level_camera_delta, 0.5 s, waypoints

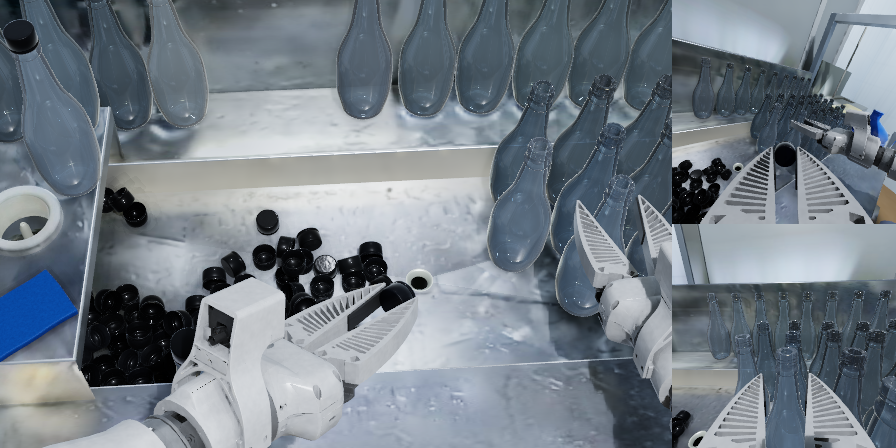R 293 805 601, -10 23 97, 99 0 10, 56. L 48 716 432, 66 33 67, 75 -30 -59, 27. Camera 981, 0 81 59, 100 0 0

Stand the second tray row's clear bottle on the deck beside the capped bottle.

R499502510500500501444 L500500500500500500473
